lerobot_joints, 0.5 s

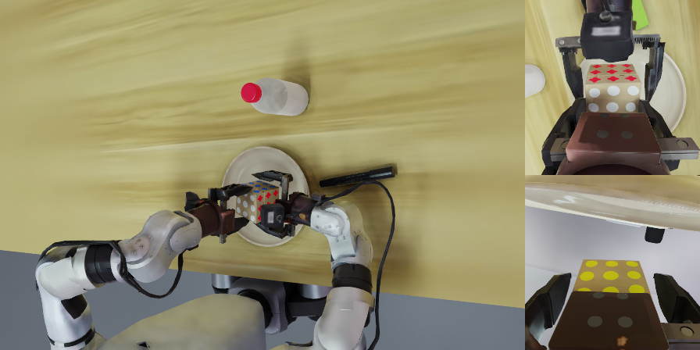R joints -25 -58 64 25 61 -44 58, 260 -96 81, 21 97 -13, -97 18 -16, 81. L joints -109 7 -93 13 111 -58 34, 254 -97 120, 14 -19 -97, -96 22 -18, 54. Camera 345 -513 785, -5 50 -87, -6 -87 -49
{"right_j1.pos": -25.3, "right_j2.pos": -58.1, "right_j3.pos": 63.6, "right_j4.pos": 25.2, "right_j5.pos": 61.0, "right_j6.pos": -43.9, "right_j7.pos": 58.2, "right_grip.pos": 98, "left_j1.pos": -109.2, "left_j2.pos": 7.1, "left_j3.pos": -93.4, "left_j4.pos": 13.0, "left_j5.pos": 111.2, "left_j6.pos": -57.6, "left_j7.pos": 34.3, "left_grip.pos": 65}

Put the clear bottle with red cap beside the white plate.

{"right_j1.pos": -21.5, "right_j2.pos": -61.3, "right_j3.pos": 54.6, "right_j4.pos": 44.7, "right_j5.pos": 81.4, "right_j6.pos": -44.3, "right_j7.pos": 88.1, "right_grip.pos": 100, "left_j1.pos": -114.1, "left_j2.pos": 1.2, "left_j3.pos": -102.0, "left_j4.pos": 19.7, "left_j5.pos": 107.9, "left_j6.pos": -52.5, "left_j7.pos": 40.1, "left_grip.pos": 36}
